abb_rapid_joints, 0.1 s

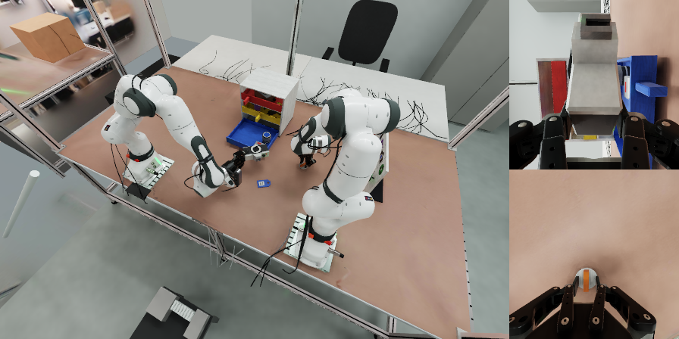R joints 23 10 3 -150 -3 160 61, 387 -334 31, 0 -1 -100, -54 -84 1, 40. L joints -77 35 -15 -127 107 89 -70, 233 -24 131, 96 -27 -3, -3 2 -100, 43. Camera -466 -403 1069, 53 25 -81, 43 -90 0
T_ROB_R: MoveAbsJ [22.5,10.2,2.9,-150.2,-3.4,160.3,61.2], vmax, fine, tool0;
T_ROB_R: g_MoveTo 39.7;
T_ROB_L: MoveAbsJ [-77.3,35.5,-15.0,-127.4,107.4,88.8,-69.8], vmax, fine, tool0;
T_ROB_L: g_MoveTo 43.3;

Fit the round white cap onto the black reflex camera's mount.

T_ROB_R: MoveAbsJ [22.5,10.5,2.9,-150.0,-3.4,160.3,61.1], vmax, fine, tool0;
T_ROB_R: g_MoveTo 0.0;
T_ROB_L: g_MoveTo 3.0;
